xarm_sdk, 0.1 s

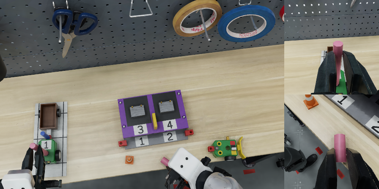R 201 -25 14, 45 54 -71, 76 -65 -1, 14. L 249 270 117, 99 -2 -17, -2 -100 0, 11. Camera 107 55 787, 35 -3 -94, -10 -100 0
right.set_servo_cartesian([201.5, -25.4, 14.1, -179.1, -44.7, 48.5])
right.set_gripper_position(148)
left.set_servo_cartesian([248.8, 270.5, 117.3, 179.9, -80.4, -0.9])
left.set_gripper_position(116)

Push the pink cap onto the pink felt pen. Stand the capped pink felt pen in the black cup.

right.set_servo_cartesian([201.8, -24.4, 39.8, -179.2, -44.7, 48.7])
right.set_gripper_position(29)
left.set_servo_cartesian([248.8, 270.8, 144.3, 177.9, -80.6, 1.2])
left.set_gripper_position(18)
